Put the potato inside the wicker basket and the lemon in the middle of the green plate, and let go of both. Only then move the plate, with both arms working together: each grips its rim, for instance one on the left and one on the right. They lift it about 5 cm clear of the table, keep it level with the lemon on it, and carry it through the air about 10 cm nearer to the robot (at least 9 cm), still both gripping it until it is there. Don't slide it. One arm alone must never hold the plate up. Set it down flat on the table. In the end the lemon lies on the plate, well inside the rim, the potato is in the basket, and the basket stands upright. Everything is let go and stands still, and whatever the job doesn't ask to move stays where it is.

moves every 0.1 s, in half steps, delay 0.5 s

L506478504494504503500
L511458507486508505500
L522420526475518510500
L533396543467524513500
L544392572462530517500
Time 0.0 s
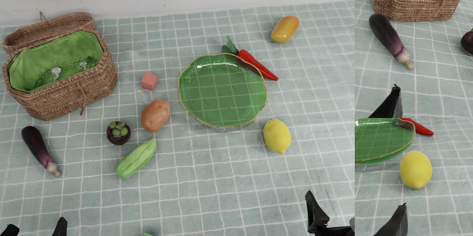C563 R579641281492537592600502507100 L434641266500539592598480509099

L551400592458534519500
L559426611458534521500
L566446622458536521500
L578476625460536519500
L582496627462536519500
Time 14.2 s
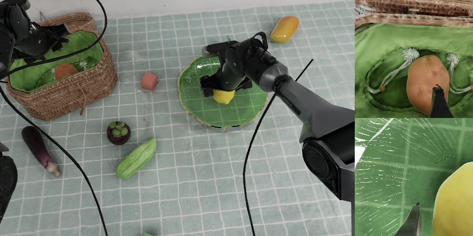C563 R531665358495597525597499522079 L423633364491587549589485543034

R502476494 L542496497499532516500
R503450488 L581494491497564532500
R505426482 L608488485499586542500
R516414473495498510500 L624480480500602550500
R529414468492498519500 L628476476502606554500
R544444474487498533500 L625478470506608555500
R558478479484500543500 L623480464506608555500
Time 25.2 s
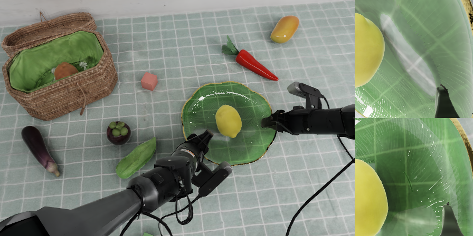C563 R561669332448579533585552507032 L510666315521581555431552449032

R539402465 L476404446
R529412468 L478414454
R520428474 L481434464
R507458485 L486466479
R501478490 L491486487
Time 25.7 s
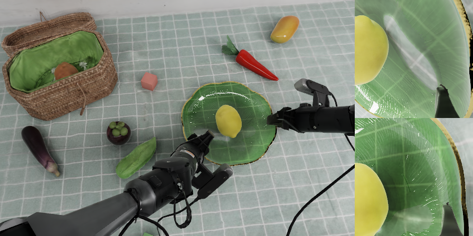C563 R567660331450579536586551507033 L509658311521580556431553451032

R496490496 L495496494
R494492498 L496496496
R494492498 L496496496
R494492498 L496496496
R496492500 L496498496
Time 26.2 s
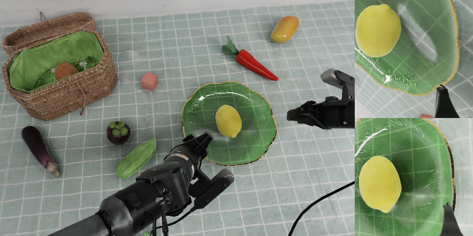C563 R571650328450579536585551507033 L507648306520581555430551450032

R498494500
hold
hold
hold
hold
hold
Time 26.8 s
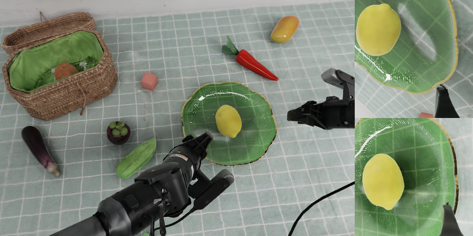C563 R570649328449578535585552508033 L506647306520581556430551450032

hold
hold
hold
hold
hold
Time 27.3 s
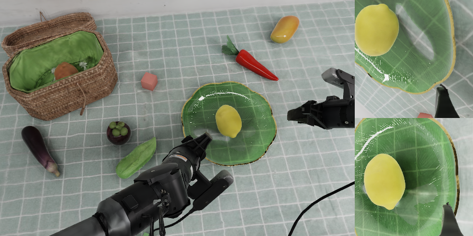C563 R570649328449578535585552508033 L506647306520581555430551450032

hold
hold
hold
hold
hold
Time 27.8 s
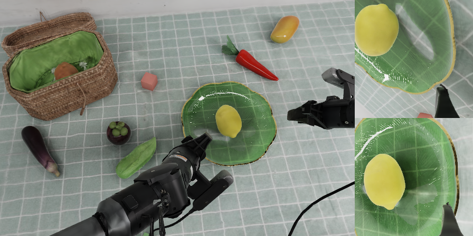C563 R571649328449578535585552508033 L506647306520581555430551450032

done
